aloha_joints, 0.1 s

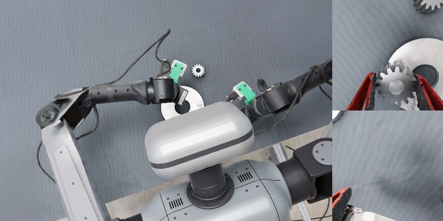R joints 7 121 -22 -40 -88 84, 189 -220 76, 6 15 -99, 26 -96 -13, 90. L joints -19 170 -63 36 89 -60, 341 -26 70, 18 -18 -97, -71 -70 0, 42. Camera 95 76 1314, 15 -6 -99, -34 -94 0
[-0.333, 2.970, -1.096, 0.628, 1.557, -1.043, 0.47, 0.128, 2.111, -0.381, -0.696, -1.533, 1.462, 0.99]

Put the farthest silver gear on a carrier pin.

[-0.330, 2.976, -1.110, 0.630, 1.547, -1.029, 0.00, 0.128, 2.111, -0.381, -0.696, -1.533, 1.462, 0.99]
